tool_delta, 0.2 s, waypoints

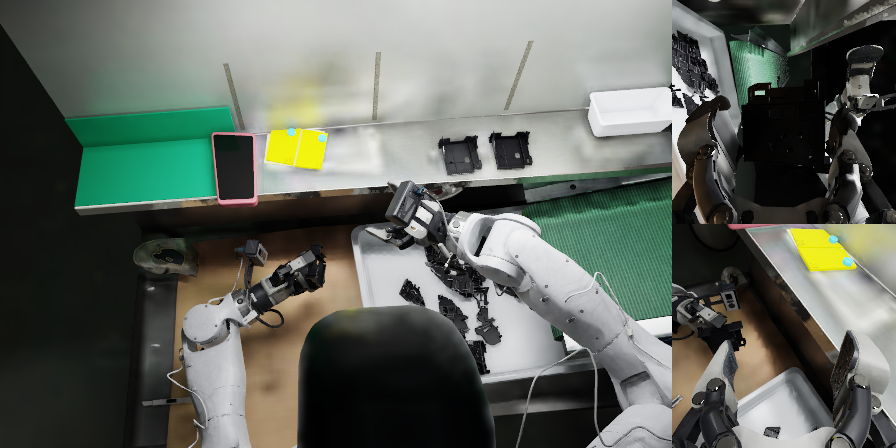R 56 924 525, -82 29 49, 45 -20 87, 86. L -68 1090 490, 85 -15 51, -14 -99 -6, 79. Camera 1315, -2 88 47, 100 2 0

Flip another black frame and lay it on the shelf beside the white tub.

R509458550520515500499 L506527510475503478460
